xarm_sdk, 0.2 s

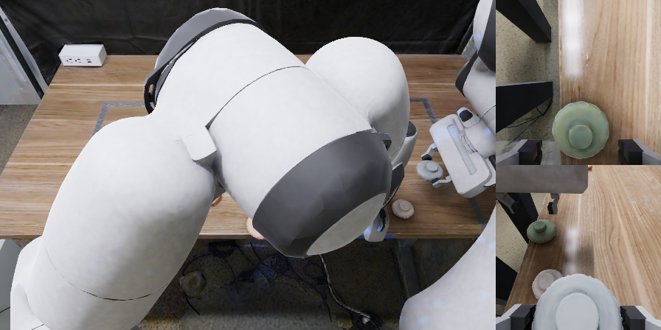R 411 -397 105, 0 57 -82, 100 0 0, 62. L 324 -216 65, -1 -3 -100, 100 -2 -1, 58. Camera -98 54 781, 62 -1 -79, -2 -100 0
right.set_servo_cartesian([411.4, -397.5, 105.1, 179.9, -34.9, 90.1])
right.set_gripper_position(672)
left.set_servo_cartesian([323.5, -216.4, 65.0, -179.3, 1.8, 88.8])
left.set_gripper_position(633)

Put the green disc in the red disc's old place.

right.set_servo_cartesian([411.4, -397.6, 105.2, 179.8, -34.9, 90.2])
right.set_gripper_position(223)
left.set_servo_cartesian([323.0, -223.8, 65.9, -180.2, -0.2, 89.8])
left.set_gripper_position(632)
